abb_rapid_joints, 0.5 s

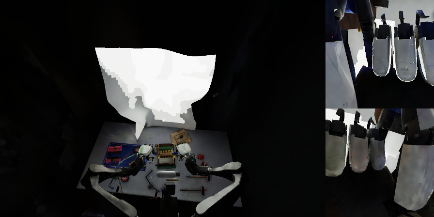R joints -47 -63 48 43 57 -89, 427 -112 79, 14 76 -64, -97 -3 -25, 15, tips 44 92 67, 46 51 73, 26 76 6, 41 75 -7, 54 72 -21. L joints 48 -62 52 -37 -50 77, 418 75 69, -3 -86 -50, 98 -13 17, 18, tips 45 -93 67, 44 -49 68, 25 -71 7, 30 -78 -18, 50 -69 -22. Camera -42 23 1209, 64 -3 -77, -3 -100 1
T_ROB_R: MoveAbsJ [-47.3,-62.5,48.2,43.0,57.1,-89.0], vmax, fine, tool0;
T_ROB_R: g_MoveTo 14.9;
T_ROB_R: Set_thumb [44.1,92.3,67.2];
T_ROB_R: Set_index [46.4,51.0,73.3];
T_ROB_R: Set_middle [26.0,75.7,6.5];
T_ROB_R: Set_ring [40.7,74.6,-7.5];
T_ROB_R: Set_little [54.3,72.2,-21.3];
T_ROB_L: MoveAbsJ [47.8,-62.0,52.0,-36.7,-49.7,76.9], vmax, fine, tool0;
T_ROB_L: g_MoveTo 17.9;
T_ROB_L: Set_thumb [45.5,-93.0,66.6];
T_ROB_L: Set_index [44.5,-48.5,68.1];
T_ROB_L: Set_middle [25.4,-71.1,6.6];
T_ROB_L: Set_ring [30.0,-77.8,-17.6];
T_ROB_L: Set_little [50.4,-68.9,-21.7];

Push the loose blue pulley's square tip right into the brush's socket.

T_ROB_R: MoveAbsJ [-47.2,-62.9,48.1,43.4,57.0,-88.9], vmax, fine, tool0;
T_ROB_R: g_MoveTo 0.0;
T_ROB_R: Set_thumb [44.1,92.7,67.3];
T_ROB_R: Set_index [46.4,50.8,73.4];
T_ROB_L: MoveAbsJ [47.8,-60.5,53.1,-39.9,-47.4,70.0], vmax, fine, tool0;
T_ROB_L: g_MoveTo 42.4;
T_ROB_L: Set_thumb [44.9,-101.4,68.7];
T_ROB_L: Set_index [44.5,-40.2,71.0];
